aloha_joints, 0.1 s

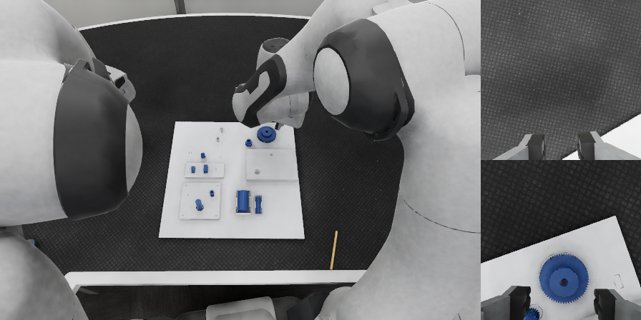R joints 11 28 -1 -126 1 154 84, 544 -152 69, 0 0 -100, -49 -87 0, 52. L joints -59 16 60 -136 -23 141 10, 503 270 173, 0 0 -100, 81 -59 0, 24. Camera -11 13 809, 51 -8 -86, -14 -99 0
[-1.034, 0.284, 1.056, -2.366, -0.404, 2.466, 0.172, 0.31, 0.191, 0.483, -0.012, -2.196, 0.016, 2.682, 1.468, 0.66]

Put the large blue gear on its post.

[-1.037, 0.285, 1.057, -2.372, -0.401, 2.470, 0.167, 0.31, 0.190, 0.484, -0.011, -2.199, 0.017, 2.684, 1.467, 0.69]
